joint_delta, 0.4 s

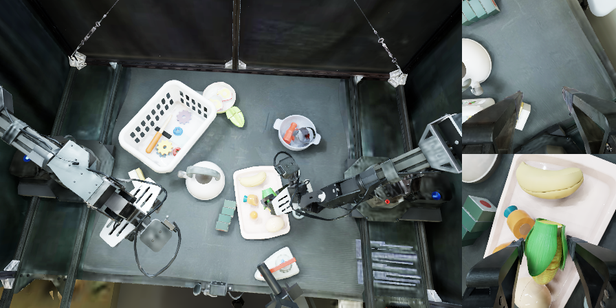R joints 21 -2 54 -67 23 141, -53 -134 43, 18 54 -82, 55 -75 -37, 48. L joints -30 -10 15 0 74 2, -164 175 219, -9 -17 -98, -84 54 -1, 44. Camera -249 -24 942, 34 2 -94, 6 -100 0

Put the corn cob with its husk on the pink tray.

R506508508498502507513 L500500500500500500501
